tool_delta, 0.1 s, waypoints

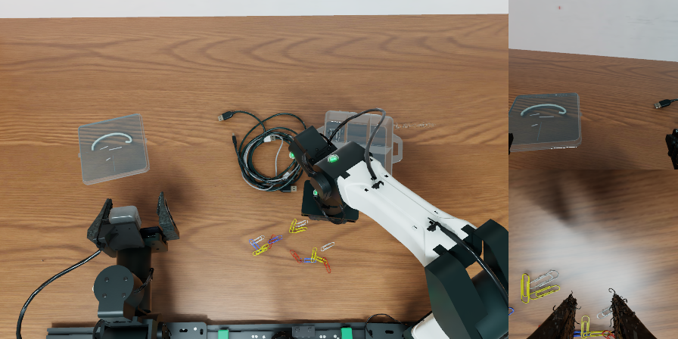R 115 837 205, 2 100 -3, 99 -2 -14, 17. L -238 731 200, -11 13 99, 99 -2 11, 86. Camera 897, -3 94 34, 100 3 0

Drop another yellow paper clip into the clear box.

R466494505501501499501 L500500500500500500500
